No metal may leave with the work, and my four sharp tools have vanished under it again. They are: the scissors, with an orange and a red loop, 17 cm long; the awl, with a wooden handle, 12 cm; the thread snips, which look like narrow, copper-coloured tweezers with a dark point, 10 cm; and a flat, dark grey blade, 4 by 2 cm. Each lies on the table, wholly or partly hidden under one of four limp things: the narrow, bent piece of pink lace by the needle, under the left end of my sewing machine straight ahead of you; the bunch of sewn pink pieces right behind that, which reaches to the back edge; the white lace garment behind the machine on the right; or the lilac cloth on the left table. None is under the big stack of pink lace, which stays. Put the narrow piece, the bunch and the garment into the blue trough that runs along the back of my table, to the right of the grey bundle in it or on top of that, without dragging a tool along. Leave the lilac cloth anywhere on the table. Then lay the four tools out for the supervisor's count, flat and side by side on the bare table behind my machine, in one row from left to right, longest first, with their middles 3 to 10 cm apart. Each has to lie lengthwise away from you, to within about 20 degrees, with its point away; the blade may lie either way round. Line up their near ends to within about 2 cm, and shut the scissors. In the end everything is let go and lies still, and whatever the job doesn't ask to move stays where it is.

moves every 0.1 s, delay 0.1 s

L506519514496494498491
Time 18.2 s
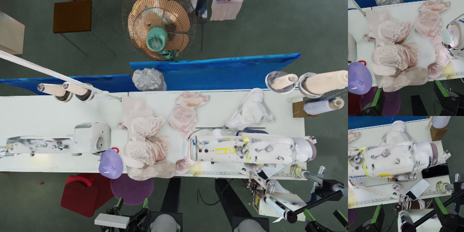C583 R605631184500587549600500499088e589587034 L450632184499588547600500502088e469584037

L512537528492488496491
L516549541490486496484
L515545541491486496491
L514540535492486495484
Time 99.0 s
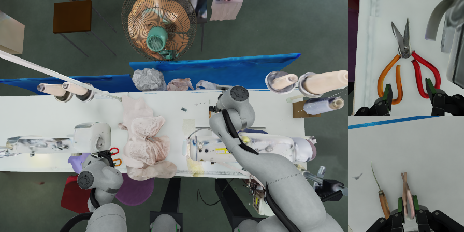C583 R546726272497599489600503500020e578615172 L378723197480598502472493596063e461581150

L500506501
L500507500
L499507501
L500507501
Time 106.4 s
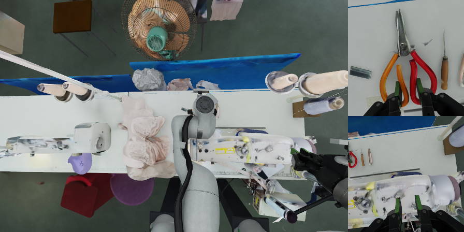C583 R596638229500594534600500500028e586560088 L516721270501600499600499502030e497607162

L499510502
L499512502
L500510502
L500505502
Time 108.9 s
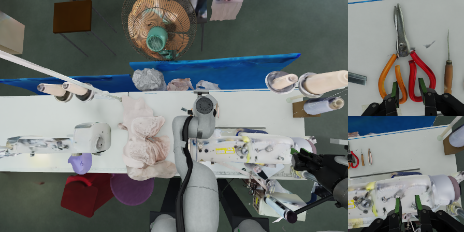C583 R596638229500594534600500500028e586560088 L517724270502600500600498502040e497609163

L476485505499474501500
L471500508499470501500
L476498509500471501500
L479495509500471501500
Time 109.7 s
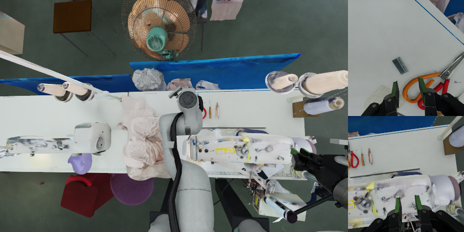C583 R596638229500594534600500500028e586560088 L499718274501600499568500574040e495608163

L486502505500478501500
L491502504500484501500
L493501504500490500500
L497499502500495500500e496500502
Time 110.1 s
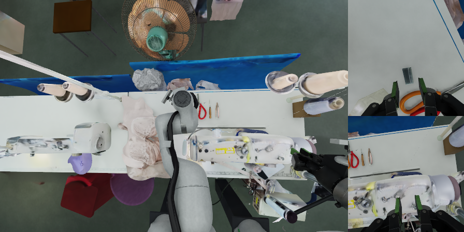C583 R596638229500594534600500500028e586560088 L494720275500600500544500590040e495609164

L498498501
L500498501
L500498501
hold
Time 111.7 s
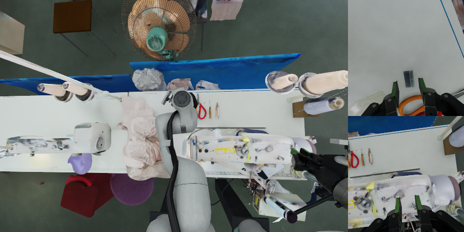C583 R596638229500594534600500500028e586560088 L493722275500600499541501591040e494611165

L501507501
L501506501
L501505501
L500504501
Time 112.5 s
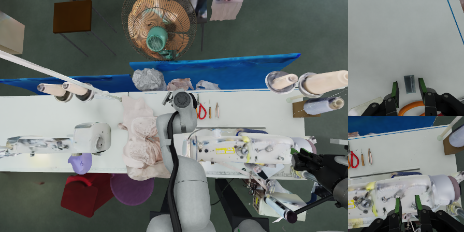C583 R596638229500594534600500500028e586560088 L493726275500600499541501591040e494613166

L500504501
L500505500
L500500500
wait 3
L500500500500500500460
L500500500500500500460
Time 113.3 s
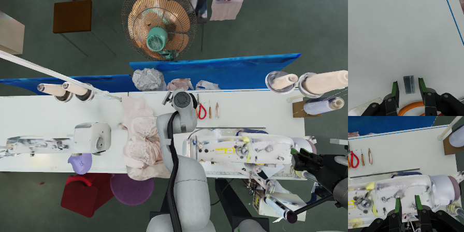C583 R596638229500594534600500500028e586560088 L493726276500600499541501591038e494613166

L500500500500500500463
L500501499500500500473
L500501499500500500483
L500501499500500500483
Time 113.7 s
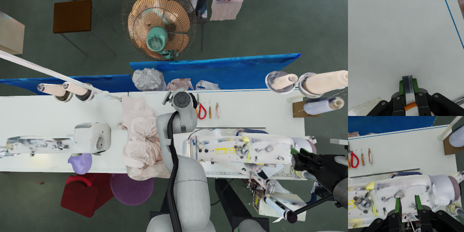C583 R596638229500594534600500500028e586560088 L493726276500600500541500591017e494613166

L500501499500500500483
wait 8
L500486499
L500471499
L511472497500508500490
L521486494499516500490
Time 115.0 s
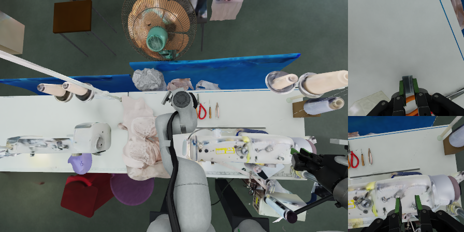C583 R596638229500594534600500500028e586560088 L494720275501600500543500590017e495610164

L529502493499518500490
L527500495500517500490
L524493496500518499490
L525493494499518499490
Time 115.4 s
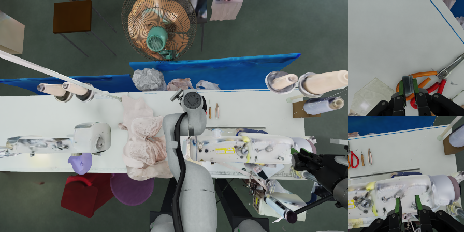C583 R596638229500594534600500500028e586560088 L505719272501600498565501576017e497608162

L526496494499517499490
L527496495500518500490
L527496496500518500490
L527495496499517500490
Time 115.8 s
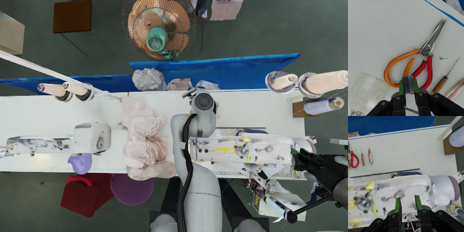C583 R596638229500594534600500500028e586560088 L517718269502600497583501556017e499608161

L534495496499518500490
L540496496499518501490
L547498496500517501490
L549498497500517501490
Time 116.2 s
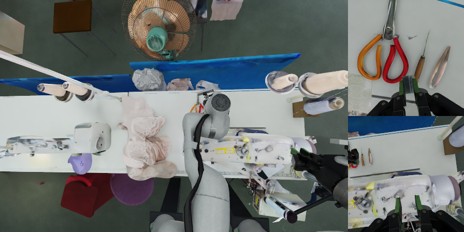C583 R596638229500594534600500500028e586560088 L532717267500600495595501532017e502611161

L549498499500518501490
L549497499499518502490
L539504500500514502490
L529510502500510501490
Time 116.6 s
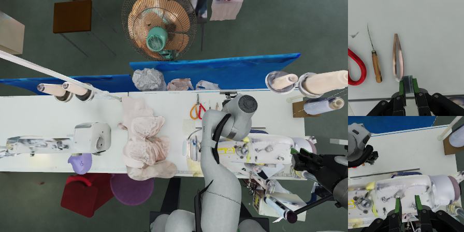C583 R596638229500594534600500500028e586560088 L553717265497600494600503507017e507621162

L512516503500505500490
L503515503
L498510504
L500505503
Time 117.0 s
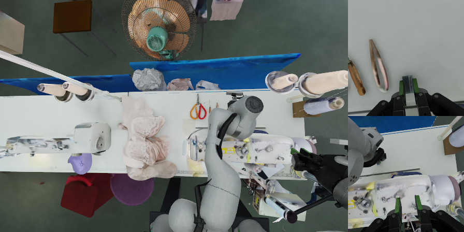C583 R596638229500594534600500500028e586560088 L558724265496600494600504500017e508632163

L501501503
L500498503
L500498503
L500498502
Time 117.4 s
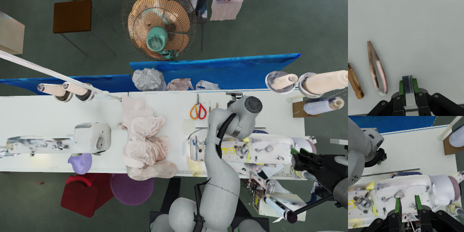C583 R596638229500594534600500500028e586560088 L558726265497600494600503499017e508633164

L500498502
L500498502
L500498502
hold
hold
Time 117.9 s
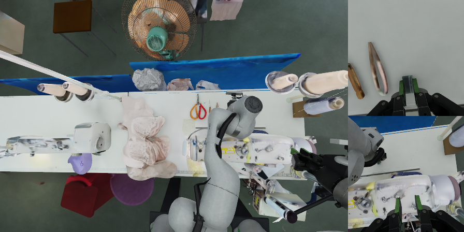C583 R596638229500594534600500500028e586560088 L558725266497600494600503500017e508633164

hold
L500500500500499500514
L499500500500499500511
L500500500500500500511
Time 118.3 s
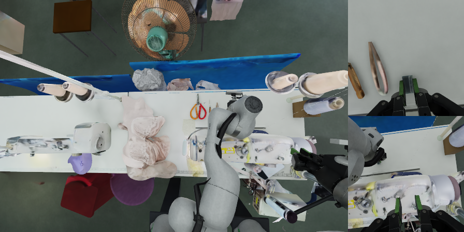C583 R596638229500594534600500500028e586560088 L558725266497600494600504501021e507633164

hold
hold
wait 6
L500485500
L500470500
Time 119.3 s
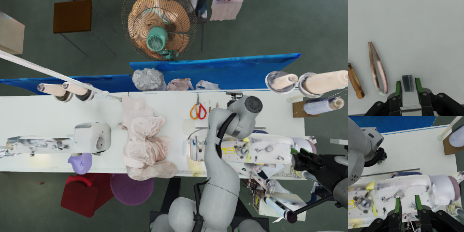C583 R596638229500594534600500500028e586560088 L558725266497600494600503500028e507632164

L490452499
L481448499
L477456499
L479464498
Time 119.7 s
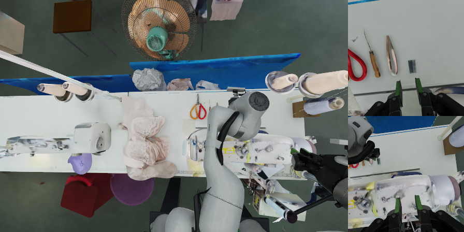C583 R596638229500594534600500500028e586560088 L554706266497600495600503501028e506620162

L486478498
L490485499
L496494499
L498499499
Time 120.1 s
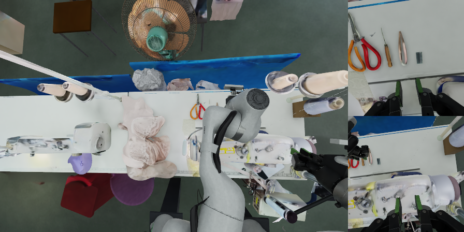C583 R596638229500594534600500500028e586560088 L548696266497600494600503501028e504611160

hold
hold
hold
hold
hold
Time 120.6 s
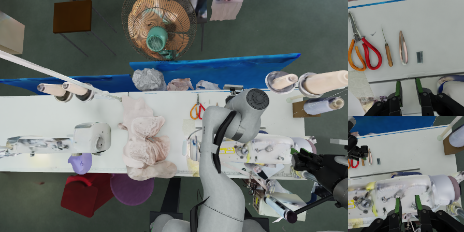C583 R596638229500594534600500500028e586560088 L548696266496600494600504500028e504611160

hold
hold
hold
hold
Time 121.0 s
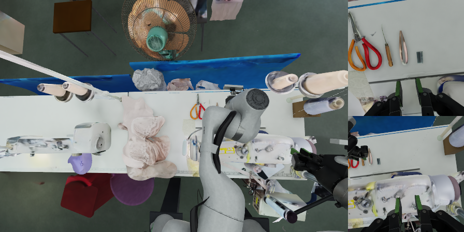C583 R596638229500594534600500500028e586560088 L548696266497600494600504500028e504611159

hold
hold
hold
hold
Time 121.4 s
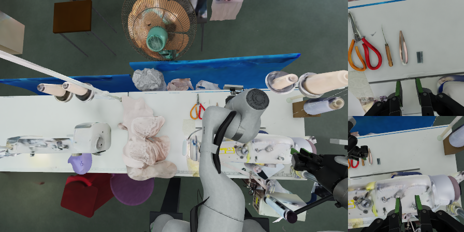C583 R596638229500594534600500500028e586560088 L548696266497600494600504500028e504611159

hold
hold
hold
hold
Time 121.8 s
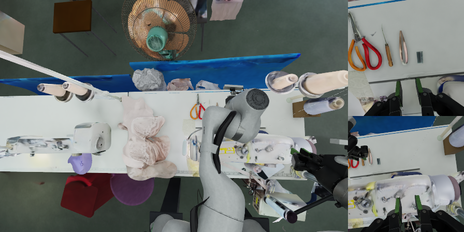C583 R596638229500594534600500500028e586560088 L548696266497600494600504500028e504611159

done
